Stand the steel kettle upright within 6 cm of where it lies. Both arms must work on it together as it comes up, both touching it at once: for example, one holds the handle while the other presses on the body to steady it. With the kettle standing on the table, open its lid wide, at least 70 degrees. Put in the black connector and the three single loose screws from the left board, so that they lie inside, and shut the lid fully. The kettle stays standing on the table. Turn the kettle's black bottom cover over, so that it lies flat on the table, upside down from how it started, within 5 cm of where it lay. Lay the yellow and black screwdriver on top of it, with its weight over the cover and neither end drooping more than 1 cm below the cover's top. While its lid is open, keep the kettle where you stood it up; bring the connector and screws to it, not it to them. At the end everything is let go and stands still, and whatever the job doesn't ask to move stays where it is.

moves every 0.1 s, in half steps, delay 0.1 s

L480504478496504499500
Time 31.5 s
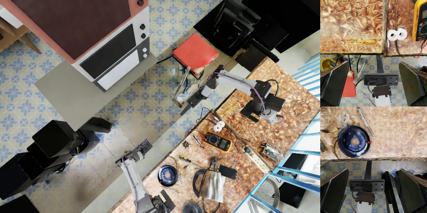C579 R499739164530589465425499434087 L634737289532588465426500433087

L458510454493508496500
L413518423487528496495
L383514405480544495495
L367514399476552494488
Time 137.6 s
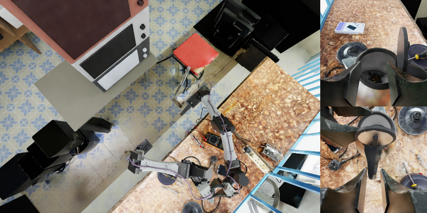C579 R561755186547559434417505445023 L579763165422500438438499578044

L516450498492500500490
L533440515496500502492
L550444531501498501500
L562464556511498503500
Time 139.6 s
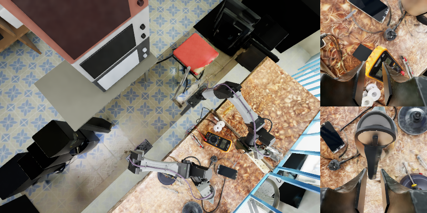C579 R561755186547559434417505445023 L630768235492570429406471482028

L566600645578432514500
L563602634575432514500
L561610627577430515500
L567628619575434516500
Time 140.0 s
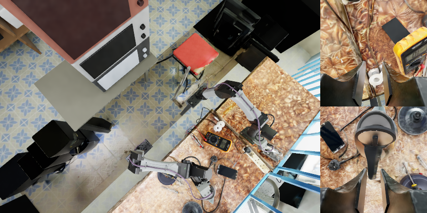C579 R561755186547559434417505445023 L641778253510588454417483447028

L571634614571436515500
L565618592551454513500
L551600571533468509500
L531564543519482507500
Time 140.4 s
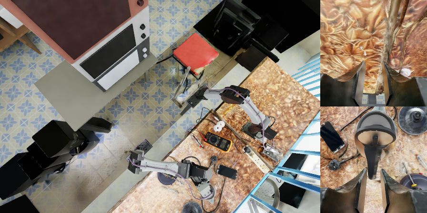C579 R561755186547559434417505445023 L652794266514598484433497426028

L513544527513488507500
L501540520513492510500
L495540520512492511500
L493540519512492511500
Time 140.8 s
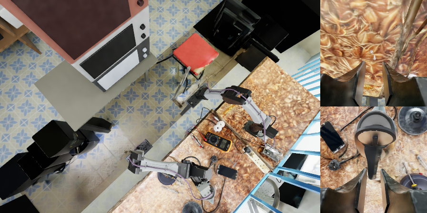C579 R561755186547559434417505445023 L655796268517597486436500423028

L493542519512492514500
L493538519510492512500
L493524516507494510500
L496506510504496504500
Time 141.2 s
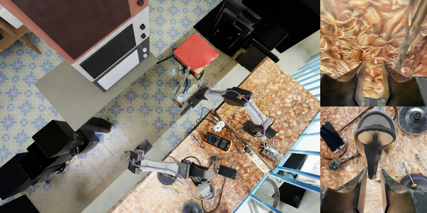C579 R561755186547559434417505445023 L655801270514599490437501422028

L496496504
L494496503
L494496503
L496496502
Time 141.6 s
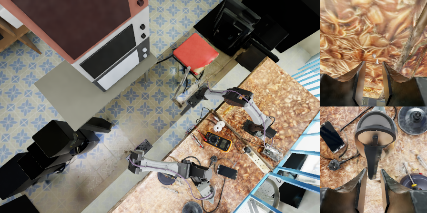C579 R561755186547559434417505445023 L655802270513599491439501421028

L497496500
hold
L500496497
L503496497
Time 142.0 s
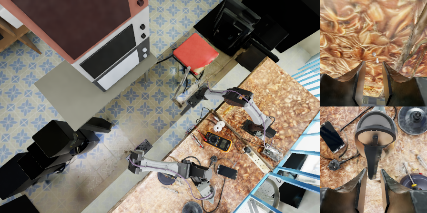C579 R561755186547559434417505445023 L654801271512599492439501421028

L503496497
L503496497
L503496497
L503496497
L503496497
L503498497
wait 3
L500510500
L501520499
L501522499
L500528500
L500534500
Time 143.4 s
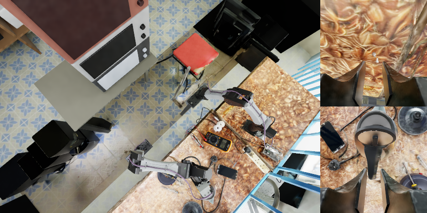C579 R561755186547559434417505445023 L655801271513599491439501421028

L499536501
L496538502
L496540502
L497540503
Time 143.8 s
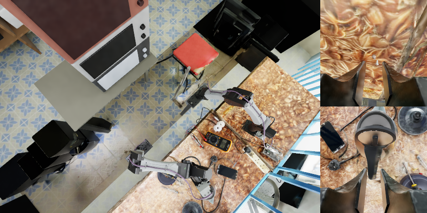C579 R561755186547559434417505445023 L655802270513599491439501421028

L497538503
L497536503
L494534503
L496532504
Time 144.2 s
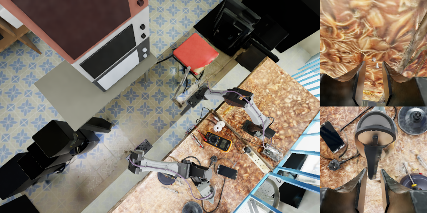C579 R561755186547559434417505445023 L655804270513599491439501421028

L496530504
L496528504
L494528503
L494528503
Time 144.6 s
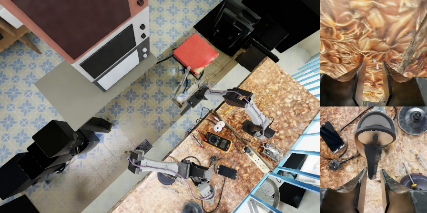C579 R561755186547559434417505445023 L655805270513599491439501421028

L496522504
L499512501
L500506500
L500506500
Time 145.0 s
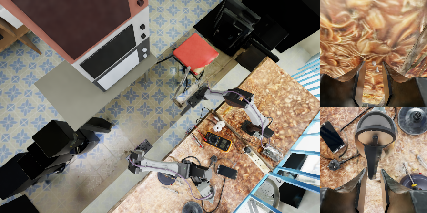C579 R561755186547559434417505445023 L654807271512599492439501421028

L500502500500500500472
L500500500500500500472
L500500500500500500487
L499498501500500500495
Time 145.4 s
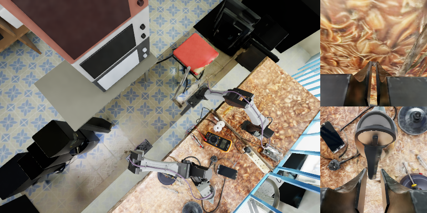C579 R561755186547559434417505445023 L654807270512599491439501421006

L499498501500500500495
L499500501500500500495
L491470497
L486440495
L467406480486514498495
L454372464472528495495
L439354442453544491495
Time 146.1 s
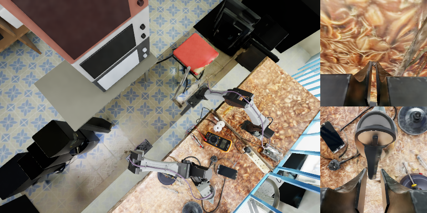C579 R561755186547559434417505445023 L654806271511599492438501421006

L429352427440558493495
L419372417435566496495
L416390406435572499495
L411398391432574496495
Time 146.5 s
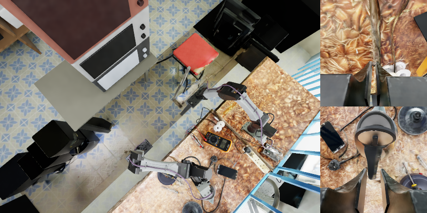C579 R561755186547559434417505445023 L645787261510593465421486440006

L412392375426576493495
L409386367422574492495
L410380362419574489495
L407378357418574491495
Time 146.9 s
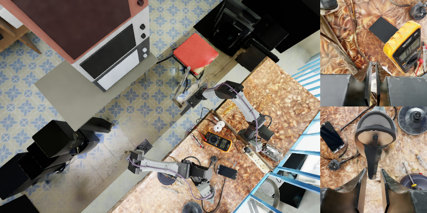C579 R561755186547559434417505445023 L635780247496582443408474470006

L406376352416574489495
L406376347413574489495
L407380343413574489495
L408396344415574491495
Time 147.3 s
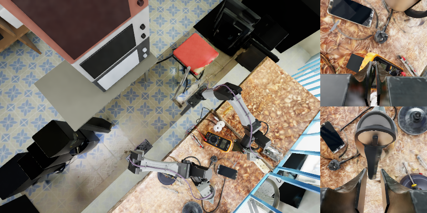C579 R561755186547559434417505445023 L622770228475561425404472509006

L407404348416574492495
L404406351421568491495
L401404354423564491495
L402408368439548492495
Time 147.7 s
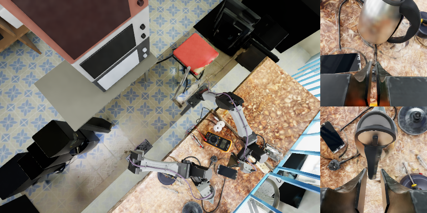C579 R561755186547559434417505445023 L608764201448534421415483549006

L408416382456534494495
L420430404470520497495
L430442417479512499495
L440460429486506500495
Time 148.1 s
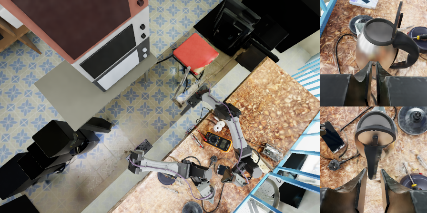C579 R561755186547559434417505445023 L594758181436522426424497565006

L450472431490502502495
L456478439492500500495
L459482447492498500495
L461484457
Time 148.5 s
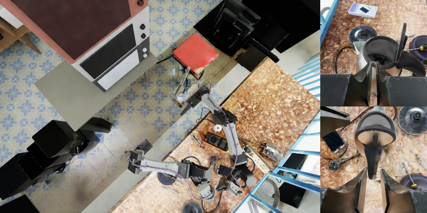C579 R561755186547559434417505445023 L586758171435519427425499566006

L461486460496500502495
L462492464
L464504471
L470514482
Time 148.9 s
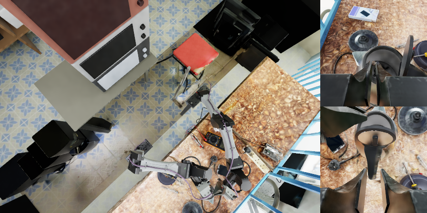C579 R561755186547559434417505445023 L581760164435519426425500566006

L477512484
L484498488493500502495
L490490490493500502495
L491488492493500502495
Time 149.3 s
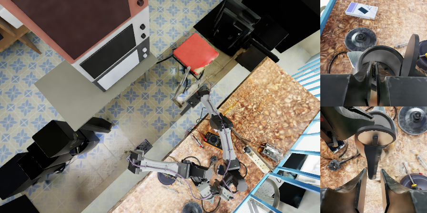C579 R561755186547559434417505445023 L578764163436520426425498566006

L490482493493502502495
L490484493492502500495
L489484495493502502495
L490486496494502500495
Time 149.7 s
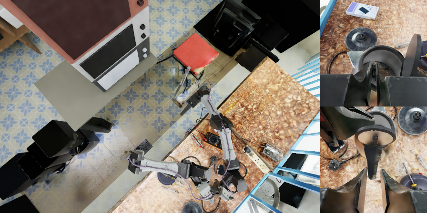C579 R561755186547559434417505445023 L578764163436520426424499565006

L491490497
L496494499
L500494500
L501494499
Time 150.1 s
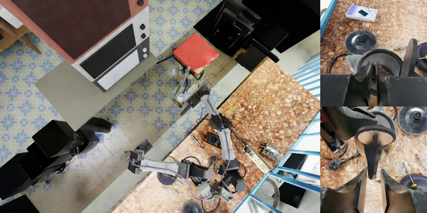C579 R561755186547559434417505445023 L577764162435518426425499566006

L501496499
L501496499
L503494500
L501492501
L501492501
L501494501
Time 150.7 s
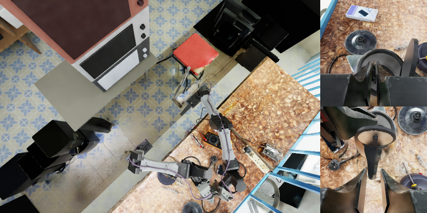C579 R561755186547559434417505445023 L577764162435518426425499566006

L501494501
L501496501
hold
L501496501
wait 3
L499498501500502500514
L499498501500502500510
L499500501500502500507
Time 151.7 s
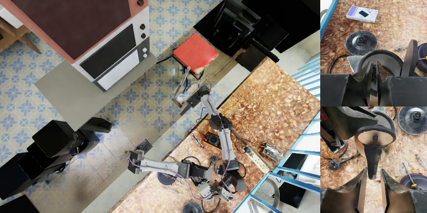C579 R561755186547559434417505445023 L577763162435518426425500566012

L499506501
L499508501
L499510501
L506484503494500500500
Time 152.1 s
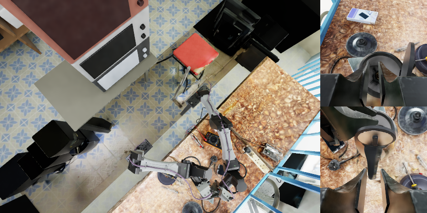C579 R561755186547559434417505445023 L577761162435517426425501566016

L511458503486500500500
L527450521492500500500
L541442539497500500500
L561442564503496500500
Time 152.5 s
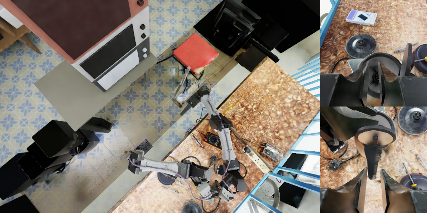C579 R561755186547559434417505445023 L577761162434516427426501567016

L573434586506494500500
L575430610511486497500
L574432620517478494500
L574452637531468494500
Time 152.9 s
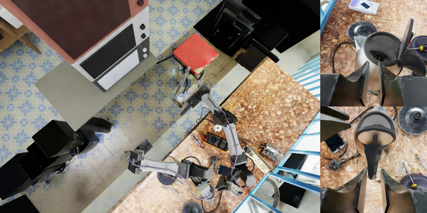C579 R561755186547559434417505445023 L588761171437521426423493563016

L582476644544456492500
L592506653554448490504
L596528660559444490500
L596546666561444491500
